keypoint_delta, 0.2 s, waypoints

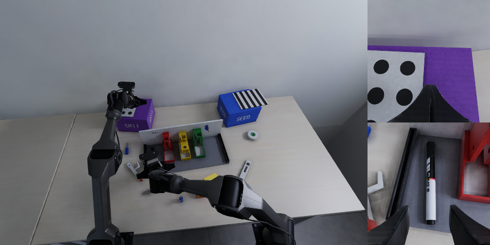R -156 798 371, -21 76 61, 95 2 30, 42. L -277 703 692, 6 77 64, 100 -1 -8, 0. Camera 874, -2 79 62, 100 3 0

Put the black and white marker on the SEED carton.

R496516512498501500507500503 L500500500
